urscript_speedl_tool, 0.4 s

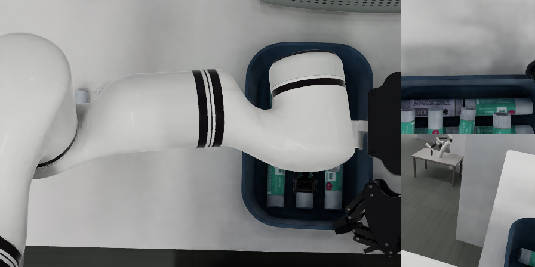R 80 840 33, -81 57 -14, -27 -14 95, 3. L 36 828 111, 3 100 -1, -7 0 -100, 18. Camera 903, -11 98 18, 99 12 0

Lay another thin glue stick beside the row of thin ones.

speedl(in_tool([0.000, 0.000, 0.000, 0.00, 0.00, 0.00]), a=5) # right
rq_move(255) # right
speedl(in_tool([-0.024, -0.006, -0.018, 0.00, 0.00, 0.13]), a=5) # left
rq_move(255) # left
